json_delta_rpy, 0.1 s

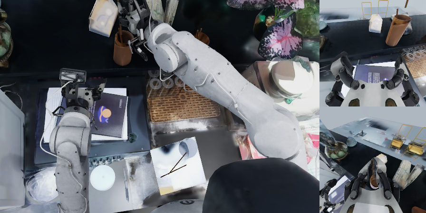R 703 118 481, 82 53 -23, 54 -84 0, 3. L 561 236 295, 95 -16 -27, -16 -99 2, 120. Camera 163 188 1072, 33 -23 -92, -13 -97 20

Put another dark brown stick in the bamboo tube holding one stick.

{"right": {"position": {"x": -1.6, "y": -0.5, "z": -13.8}, "grip": 0.00}}
